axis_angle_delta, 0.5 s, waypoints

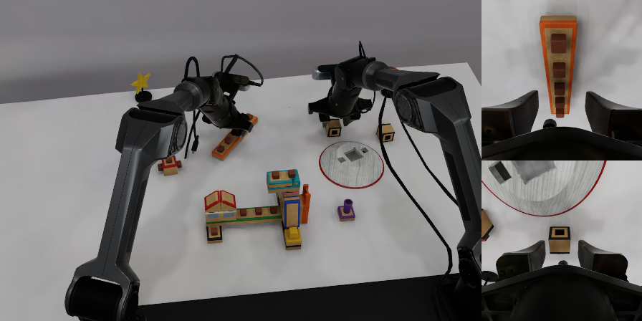R 530 -186 54, 33 -1 -94, 2 100 0, 44. L 544 58 50, 40 -31 -87, 62 78 1, 53. Camera -489 151 1047, 68 -7 -73, -11 -99 0

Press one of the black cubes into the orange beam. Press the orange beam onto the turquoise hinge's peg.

right position: 0.4 -0.3 0.1; rotation: 0.14 -0.71 0.69 1.0; gripper: 4.3
left position: 0.0 0.0 -0.1; rotation: -0.21 -0.92 -0.32 0.2; gripper: 5.3
